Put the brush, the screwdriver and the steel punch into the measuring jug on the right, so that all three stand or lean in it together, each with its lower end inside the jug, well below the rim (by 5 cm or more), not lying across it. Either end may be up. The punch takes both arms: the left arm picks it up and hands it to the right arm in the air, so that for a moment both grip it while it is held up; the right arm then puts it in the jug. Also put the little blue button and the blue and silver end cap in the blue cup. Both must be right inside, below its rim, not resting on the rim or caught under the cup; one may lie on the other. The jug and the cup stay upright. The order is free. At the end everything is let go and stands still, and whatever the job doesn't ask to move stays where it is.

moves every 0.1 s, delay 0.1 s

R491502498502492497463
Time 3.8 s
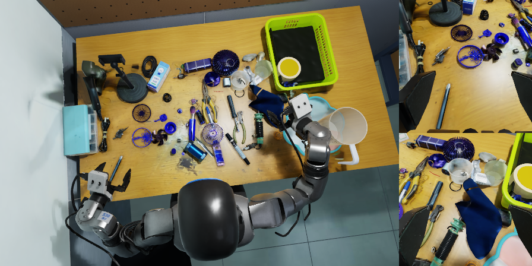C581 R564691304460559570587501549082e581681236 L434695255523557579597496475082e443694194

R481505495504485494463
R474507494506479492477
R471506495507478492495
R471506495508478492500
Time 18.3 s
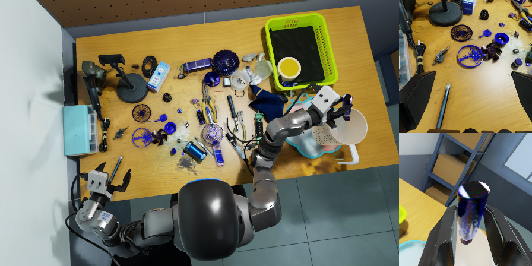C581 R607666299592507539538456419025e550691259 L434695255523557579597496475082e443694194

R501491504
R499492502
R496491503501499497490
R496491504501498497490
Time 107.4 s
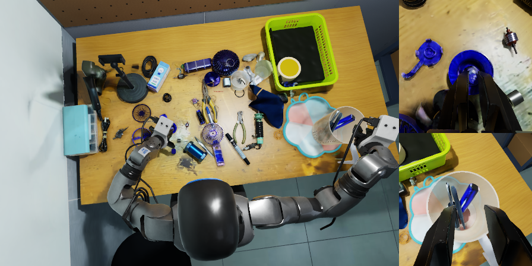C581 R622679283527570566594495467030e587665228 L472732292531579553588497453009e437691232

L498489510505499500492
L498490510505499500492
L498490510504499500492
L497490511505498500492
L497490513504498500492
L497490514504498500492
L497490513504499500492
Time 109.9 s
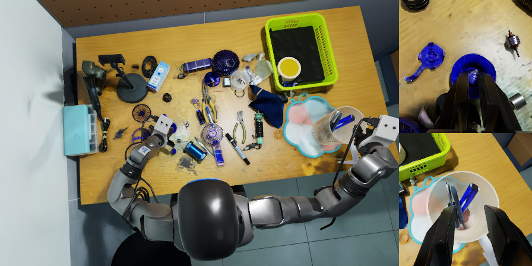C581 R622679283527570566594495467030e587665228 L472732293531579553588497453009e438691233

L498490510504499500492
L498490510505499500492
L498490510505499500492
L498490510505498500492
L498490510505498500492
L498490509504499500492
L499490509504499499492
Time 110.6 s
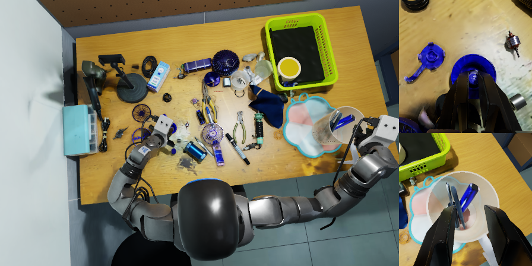C581 R622679283527570566594495467030e587665228 L472732293531579553588497453009e438691233

L499490509504499499492
L498490510505499500514
L498490510505499500509
L498490510505498500505
L497490510504498500500
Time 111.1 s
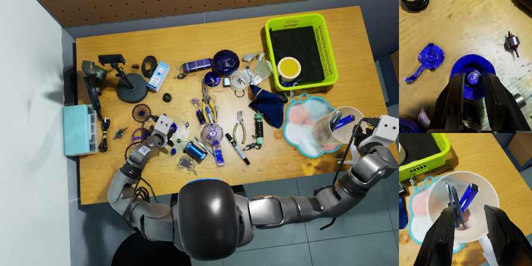C581 R622679283527570566594495467030e587665228 L472732293531579553588497453018e437690233

L498490509504499500500
L498490509504499500500
L498472510505499500500
L498455510505499500500
L500442509504499499500
L500440508504499498500
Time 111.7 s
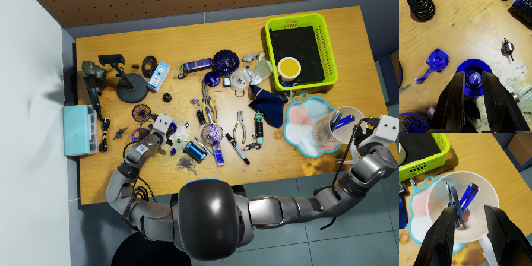C581 R622679283527570566594495467030e587665228 L472723294531579554588498453017e437688235

L499458506503499498500
L499476505503499499500
L499487506503498499500
L499488508504498499500
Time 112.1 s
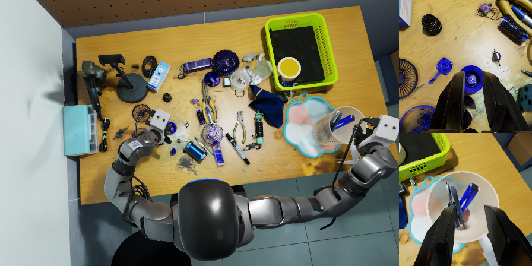C581 R622679283527570566594495467030e587665228 L472715293531579553588498453017e436685238

L499488508505499498500
L499488509505498499500
L498488509505498499500
L498488509505498499500
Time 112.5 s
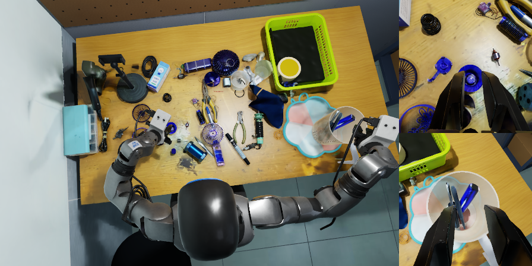C581 R622679283527570566594495467030e587665228 L472715293531579553588497452017e436685238

L498488509504498499500
L498488509505498499500
L499489509504498499500
L499489508504499499500
L499489508504499499500
L499489508504498499500
L498489509505498499500
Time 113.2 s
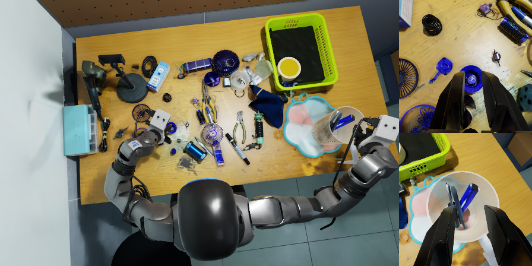C581 R622679283527570566594495467030e587665228 L472715294531579553588497452017e437685238

L499489508505498499500
L499489508505499499500
L498489509504498499500
L498489509504498499500
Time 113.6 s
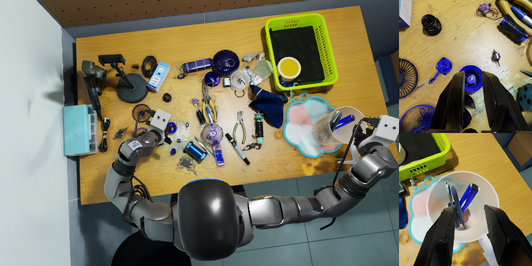C581 R622679283527570566594495467030e587665228 L472715293531579553588497452017e437685238

L497489509504498499500
L499489509505498499500
L498489509505498499500
L498489509505498499500
L499489509505498499500
L498489509505498499500
L498489509504498499500
L498489508504498499500
L497489509504498499500
L498489509505498499500
L498489509505498499500
L498489509505498500500
L498489509505498499500
L498489509504498499500
L498489509504498499500
L497489509505498499500
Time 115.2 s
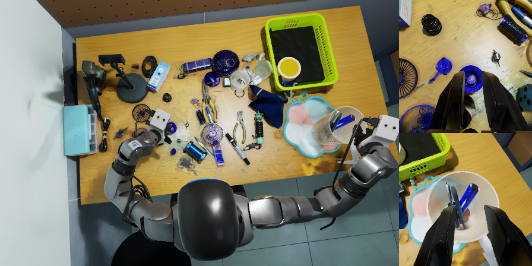C581 R622679283527570566594495467030e587665228 L472715294531579553588497453017e437685238

done
